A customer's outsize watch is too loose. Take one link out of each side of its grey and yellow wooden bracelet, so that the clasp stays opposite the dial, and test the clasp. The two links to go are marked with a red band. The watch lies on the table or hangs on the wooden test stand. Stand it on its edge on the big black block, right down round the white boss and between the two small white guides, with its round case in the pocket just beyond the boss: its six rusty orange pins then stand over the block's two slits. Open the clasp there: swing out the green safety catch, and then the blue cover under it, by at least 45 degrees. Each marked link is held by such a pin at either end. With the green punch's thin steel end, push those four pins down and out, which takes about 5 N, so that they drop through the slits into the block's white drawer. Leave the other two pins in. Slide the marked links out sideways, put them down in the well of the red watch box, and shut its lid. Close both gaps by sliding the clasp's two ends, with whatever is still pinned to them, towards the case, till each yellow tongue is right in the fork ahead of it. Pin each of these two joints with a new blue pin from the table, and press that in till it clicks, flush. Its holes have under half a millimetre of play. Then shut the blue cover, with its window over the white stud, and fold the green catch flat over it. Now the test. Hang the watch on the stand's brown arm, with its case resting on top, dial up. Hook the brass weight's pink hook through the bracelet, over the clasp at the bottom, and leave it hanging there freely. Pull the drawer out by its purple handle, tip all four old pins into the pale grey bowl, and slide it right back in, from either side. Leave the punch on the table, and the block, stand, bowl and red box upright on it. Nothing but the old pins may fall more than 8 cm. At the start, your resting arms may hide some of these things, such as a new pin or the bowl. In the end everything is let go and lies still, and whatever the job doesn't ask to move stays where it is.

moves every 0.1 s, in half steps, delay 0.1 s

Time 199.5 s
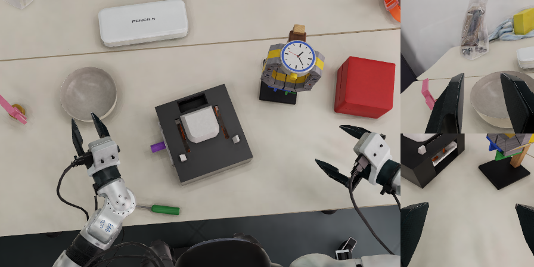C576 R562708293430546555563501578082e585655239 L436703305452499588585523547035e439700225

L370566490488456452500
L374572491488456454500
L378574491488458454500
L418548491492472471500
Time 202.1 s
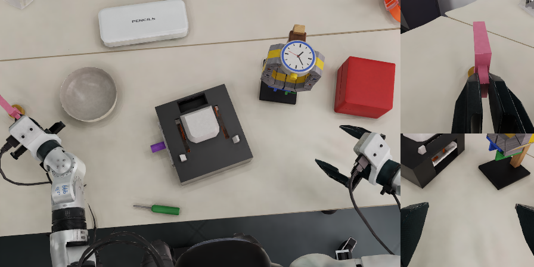C576 R562708293430546555563501578082e585655239 L402721311430527567569500572008e442700236

L502500502500502500493
L502500502500502500493
hold
hold
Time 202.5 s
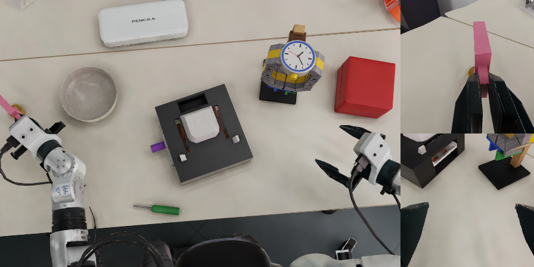C576 R562708293430546555563501578082e585655239 L402721311431526567570500572008e442700236

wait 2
L500488500
L500476500
L500460500
L498446500
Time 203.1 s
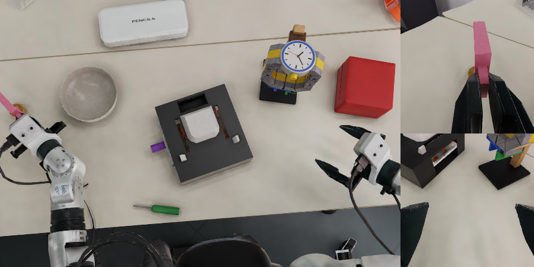C576 R562708293430546555563501578082e585655239 L403719312432528568571501570008e441700235

L535438493502510500493
L577436484502522500493
L607432483504534499493
L617430486504536499493
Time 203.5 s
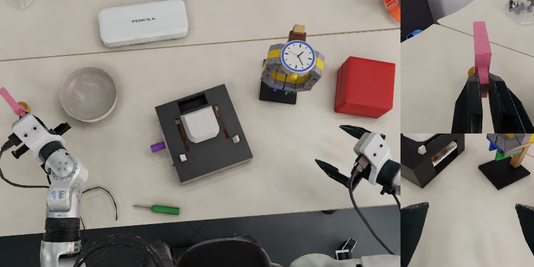C576 R562708293430546555563501578082e585655239 L413710309440529575579502562008e438698231

L621440486504538499493
L625452487504540499493
L627466485504542501493
L631474488504542501493
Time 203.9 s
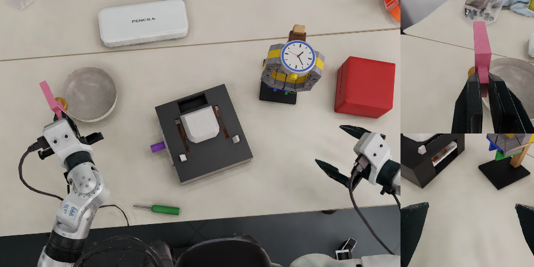C576 R562708293430546555563501578082e585655239 L435702307461528588592501540008e437697228

L633480488502544500493
L633480488502544500493
L633482486502542500493e520516527
L633486486500542500493e527518536
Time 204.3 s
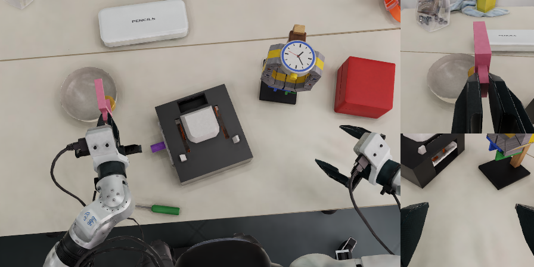C576 R562708293430546555563501578082e585655239 L459698306487527595599501514008e439698231

L633490488500542500493
L629494488500540502493
L631500488498540500493
L631502488498540500493
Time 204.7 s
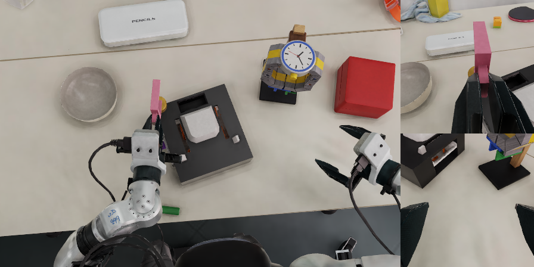C576 R562708293430546555563501578082e585655239 L484696304512526596599500487008e445701239

L631506490498538502493
L628506492500536502493
L626508493500532502493
L622510493500526502493
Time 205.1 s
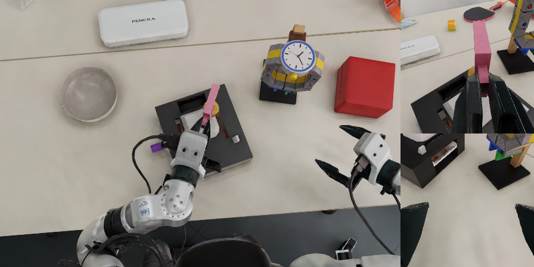C576 R562708293430546555563501578082e585655239 L507697303535527590593501464008e456703247

L614518496500512502493
L606522494500500500493
L583536499502492500493
L566546503504490501493
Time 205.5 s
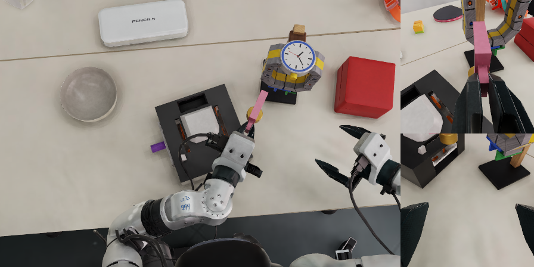C576 R562708293430546555563501578082e585655239 L527701301540528587591500458008e468704251

L541556508504492501493
L527560506
L512536504
L510508499
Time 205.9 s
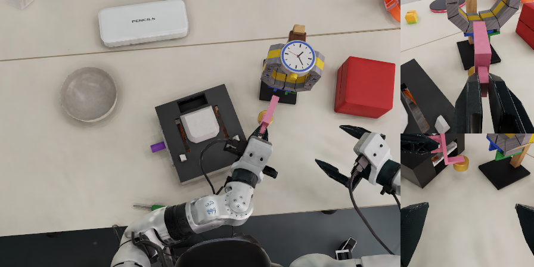C576 R562708293430546555563501578082e585655239 L531713302536529589592503462008e473706249

L508490499503500494493
L508490497
L506490497
L506490497
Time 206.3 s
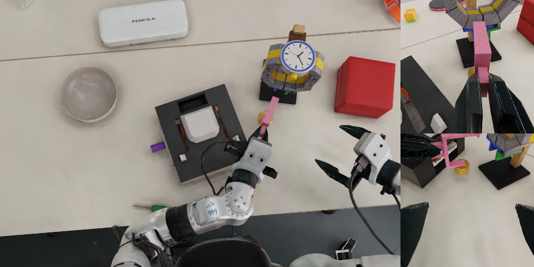C576 R562708293430546555563501578082e585655239 L532713302536528589592503462008e473706248

L506492499
L504492499
L502496500
hold
